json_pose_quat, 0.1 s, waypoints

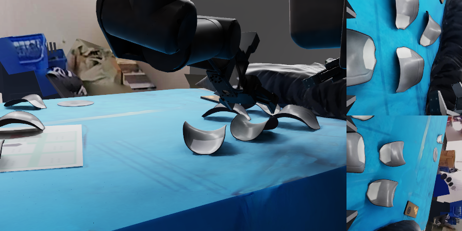R 227 -256 123, 85 26 -47, 34 -93 9, 106. L 215 -42 66, 25 -73 -64, -94 -34 3, 106. Camera -491 670 245, 82 -54 -19, -55 -84 0
{"right": {"position": [0.227, -0.256, 0.123], "rotation": [0.050, -0.838, -0.173, -0.514], "gripper": 0.106}, "left": {"position": [0.215, -0.042, 0.066], "rotation": [0.255, 0.745, -0.513, 0.341], "gripper": 0.106}}

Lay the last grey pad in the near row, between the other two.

{"right": {"rotation": [0.048, -0.839, -0.173, -0.514], "gripper": 0.107}, "left": {"position": [0.229, -0.041, 0.118], "rotation": [0.252, 0.745, -0.511, 0.347], "gripper": 0.107}}
